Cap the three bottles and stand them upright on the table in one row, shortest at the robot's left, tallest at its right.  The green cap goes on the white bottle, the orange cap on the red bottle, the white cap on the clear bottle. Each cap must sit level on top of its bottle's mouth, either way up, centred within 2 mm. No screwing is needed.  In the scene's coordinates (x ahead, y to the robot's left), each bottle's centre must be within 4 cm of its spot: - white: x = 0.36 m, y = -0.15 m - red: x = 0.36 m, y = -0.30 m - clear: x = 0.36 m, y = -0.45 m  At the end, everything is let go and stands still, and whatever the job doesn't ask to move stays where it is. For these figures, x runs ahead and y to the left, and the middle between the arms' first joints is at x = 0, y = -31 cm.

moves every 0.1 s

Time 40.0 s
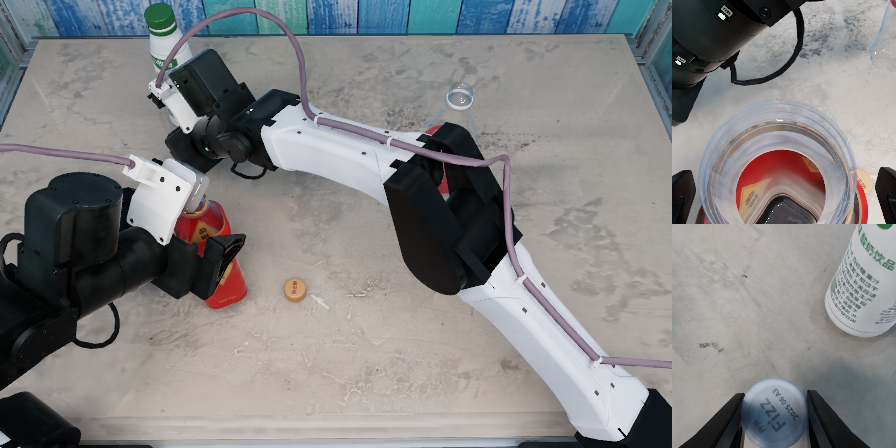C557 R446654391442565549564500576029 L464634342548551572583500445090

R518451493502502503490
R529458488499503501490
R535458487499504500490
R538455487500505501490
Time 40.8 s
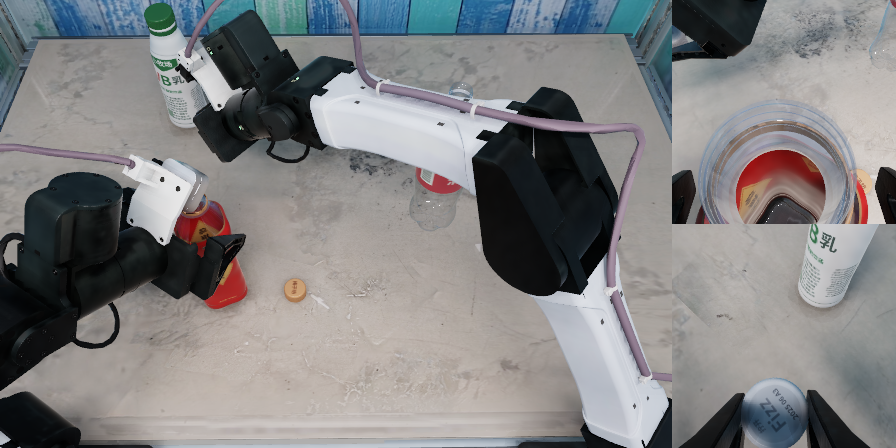C557 R460638383444566550566500575029 L464634342548551572583500445090

R548466489499510501490
R549468487499510500490
R549469487499510500490
R550469486499510500490
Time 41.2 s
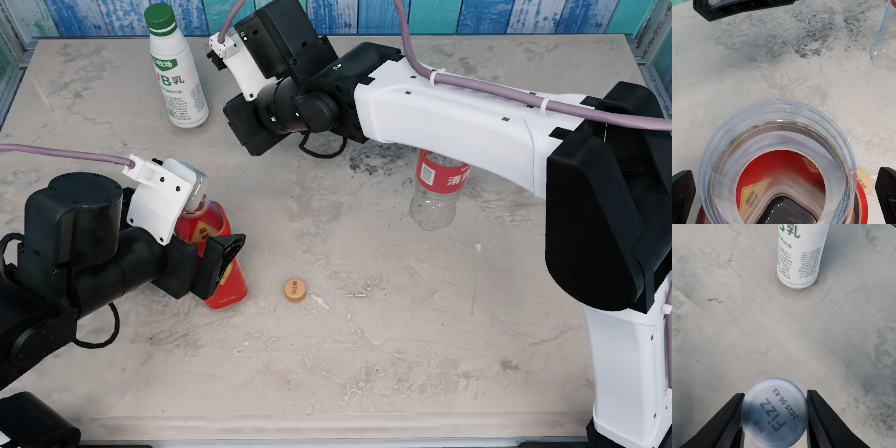C557 R473629378448567552571500571029 L464634342548551572583500445090

R550471485499510500490
R551472484499510500490
R550474484499510500490
R550474483499510500490
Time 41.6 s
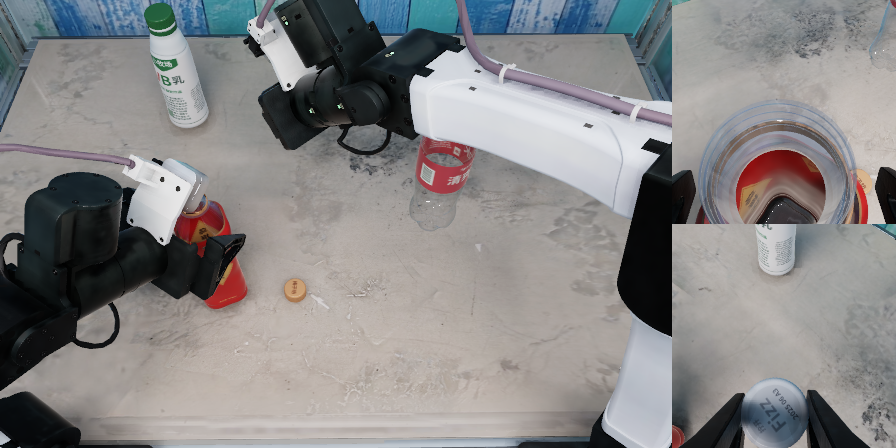C557 R485621374451568555575500566029 L464634342548551572583500445090

R550475483499511500490
R551477482499511500490
R551478482499511500490
R551479481498510499490
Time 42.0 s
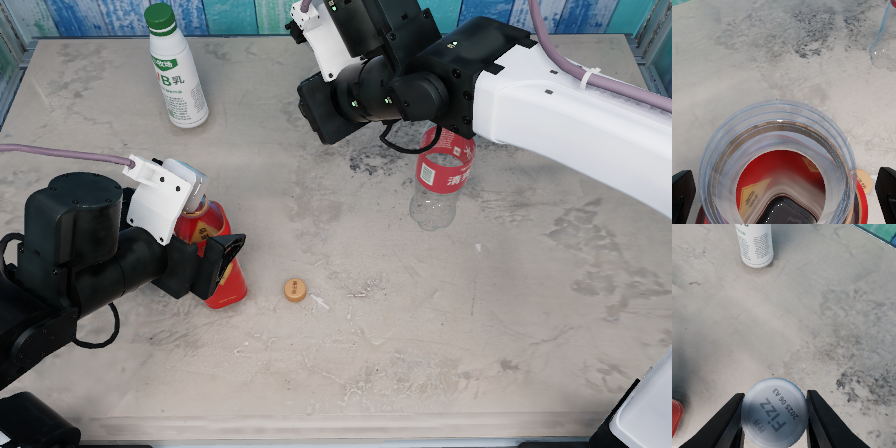C557 R497613369454567558579501562029 L464634342548551572583500445090

R551480481498510499490
R551482481498510499490
R552484480498510499490
R552485481498510499490
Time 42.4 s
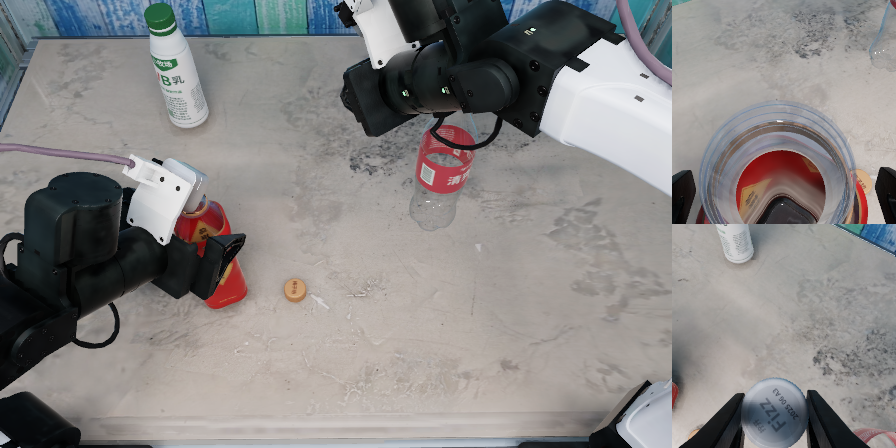C557 R509606365458567561582501557029 L464634343548551572583500445090

R553486482498510499490
R553489484499510499490
R553491486498510499490
R539497488498507499490
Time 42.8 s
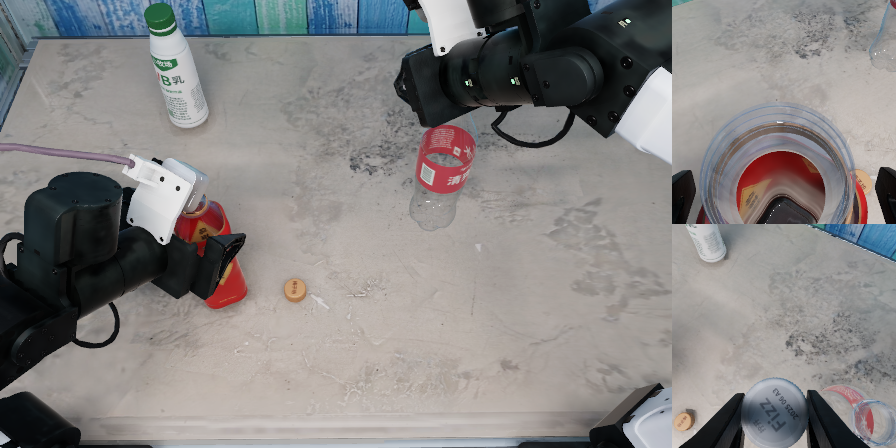C557 R521600363462567564586501550029 L464634343548551572583500445090

R535499490498506499490
R532502491498504499490
R533502492498504499490
R525501491
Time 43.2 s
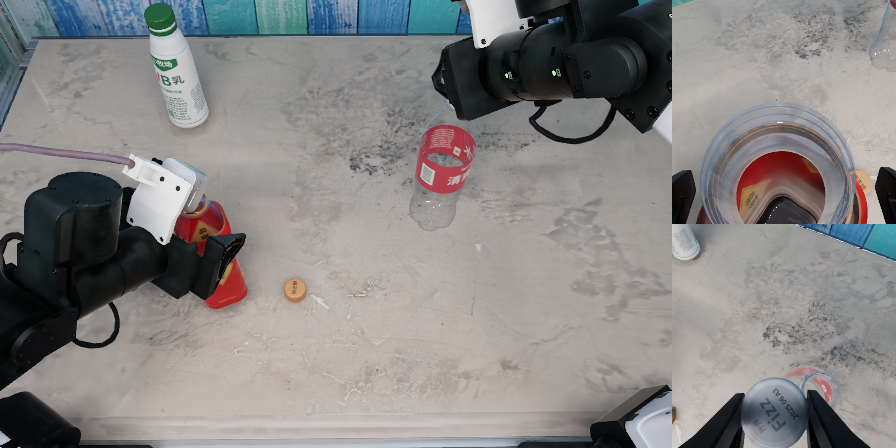C557 R531599363468568566590500544029 L464634343548551572583500445090

R518504492498501499490
R515508494
R516509496498501499490
R515510497
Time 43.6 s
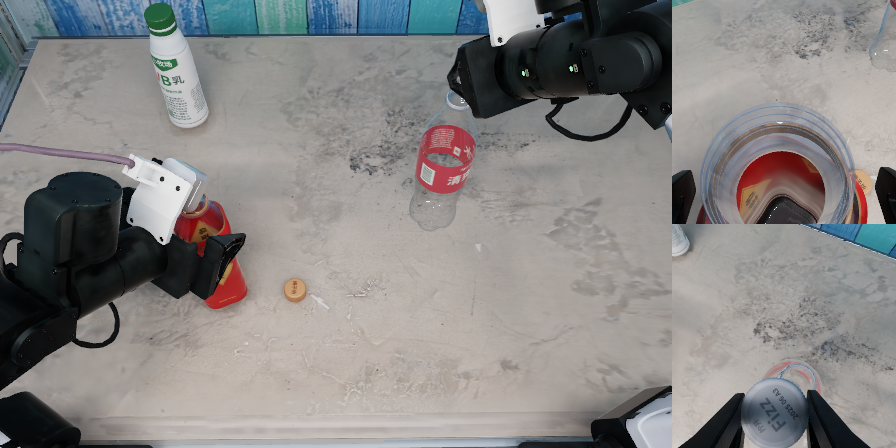C557 R536600364470569566591499542029 L464634343548551572583500445090

R513509496498501500490
R512508496
R512507497498501500490
R511508497
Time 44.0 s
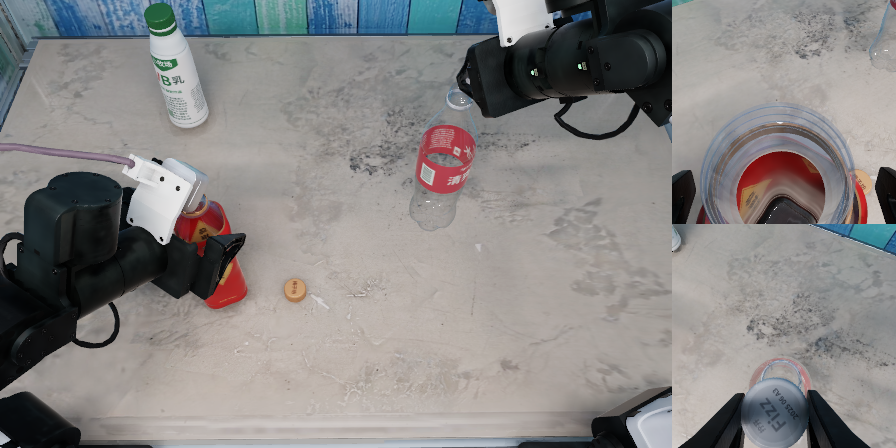C557 R538601365471569566591499541029 L464634343548551572583500445090

R508507495
R506507494
R504507494
R505507494
R505507494
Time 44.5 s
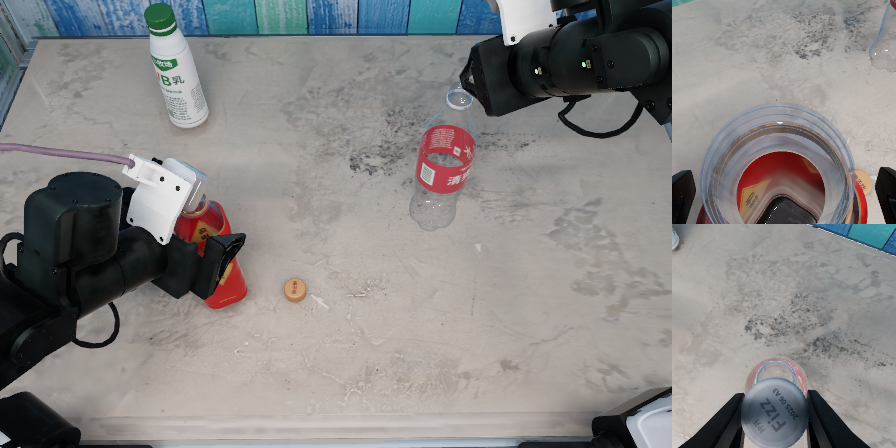C557 R539601365471570565591499541029 L464634343548551572583500445090

R505507494
R504504494
R503499495
R502496497
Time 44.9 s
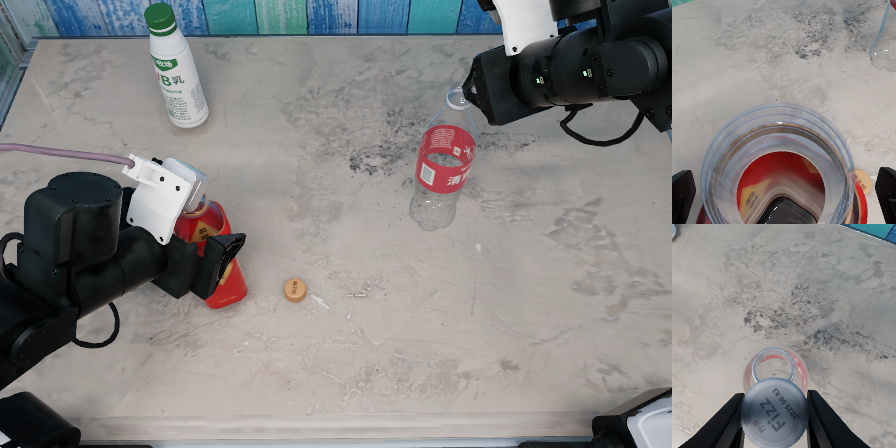C557 R540603364471571564591500541029 L464634343548551572583500445090

R501497498
hold
hold
hold
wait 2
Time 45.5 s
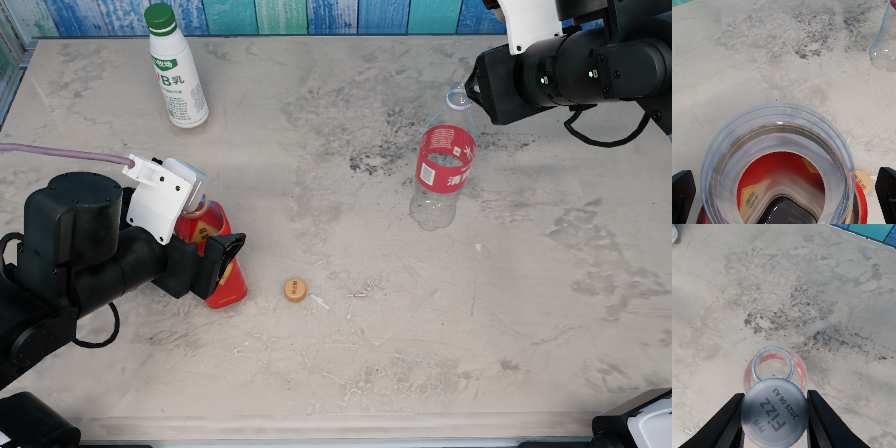C557 R540602364471570565591500541029 L464634343548551572583500445090

L500500500500500500460
L500500500500500500460
L500500500500500500476
L500500499500500500481
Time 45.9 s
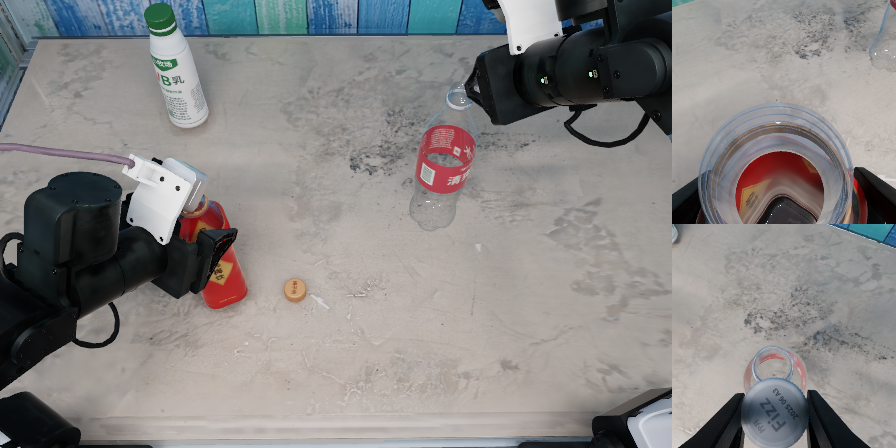C557 R540602364471570565591500541029 L464634343548551572583500445066

L500500500500500500482
L500500500500500500482
R497501506 L501492501501500499490
R494501512 L502483503503500498490
R492501515 L503472504503501498490
R490499519 L504466504
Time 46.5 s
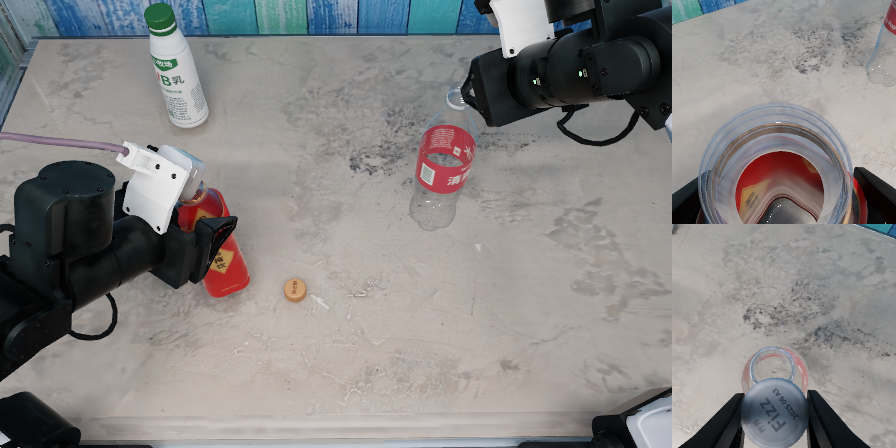C557 R540606365472573562591500541029 L465627344549547574583500445066

R491493518503501501490 L513473509
R492488516505501502490 L521484515498503501490
R493488514506501502490 L528500520496504502490
R492490514505501502490 L533510523496504502490
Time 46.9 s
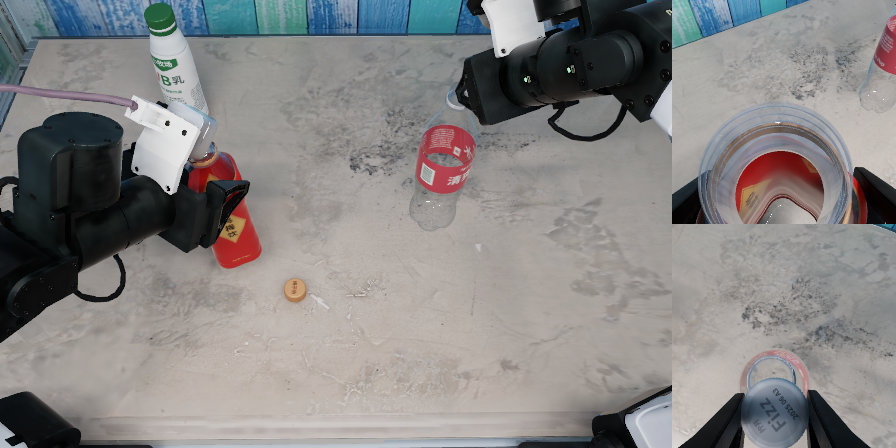C557 R539607367472574562591500541029 L471621349550548572582500443066

R492493513505501502490 L536504524499504500490
R493497512505501502490 L538493526503504498490
R493498511505501502490 L540486530505503496490
R494502509504501502490 L540488531505503496490
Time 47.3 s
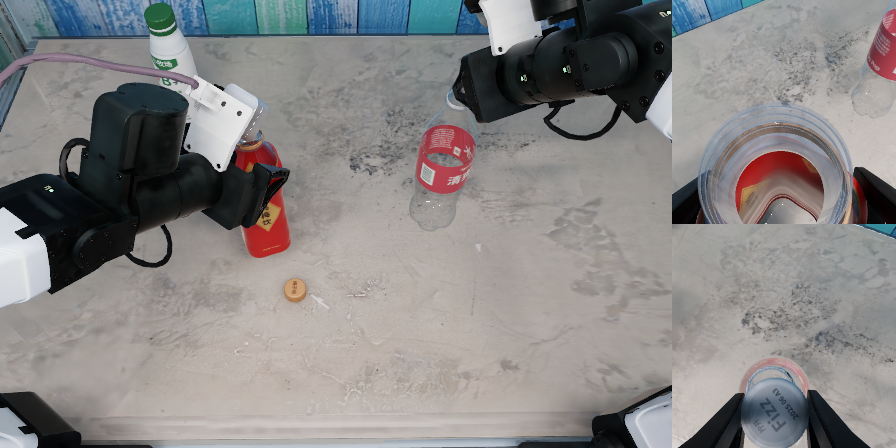C557 R538607368472573563591500541029 L480623356552551568580500439066

R494503508503501502490 L539493530504502496490
R495503507503501501490 L538495529503502497490
R495501507503501502490 L538496529503502497490
R495501507504501502490 L539496529503502497490
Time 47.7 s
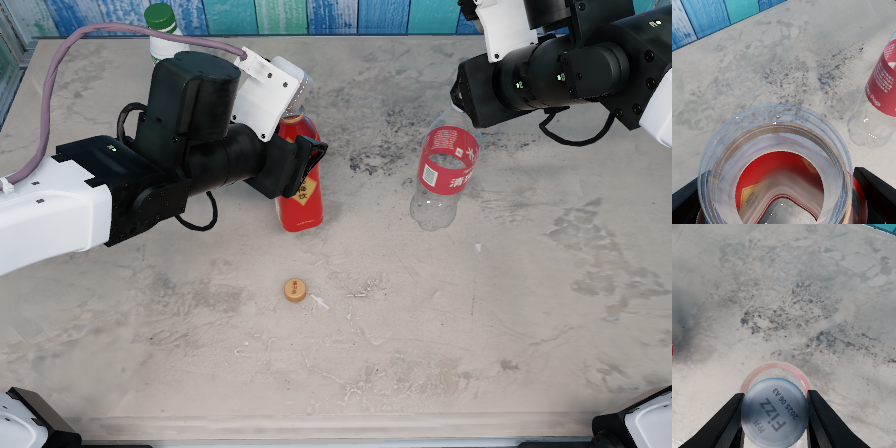C557 R538609369472572563591500541029 L492622366554550567578500437066

R495501506503501501490 L537503527502501497490
R496502504 L533510523502501497490
R497502502 L525511516
R497502502 L515515509501500498490
